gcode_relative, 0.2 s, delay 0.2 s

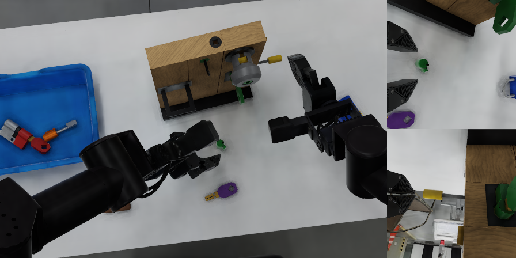R 600 -238 132, 86 13 -49, 47 13 87, 0. L 430 -23 53, 21 -54 -82, -94 -35 -1, 44. Camera 233 38 1178, 22 -2 -98, -11 -99 0

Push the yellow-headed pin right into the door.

T1 G91 G1 X4.8 Y9.8 Z-3.2 A-0.1 B-0.1 C0.2 S0.0
T2 G91 G1 X0.0 Y0.0 Z0.0 A0.0 B0.0 C0.0 S43.9
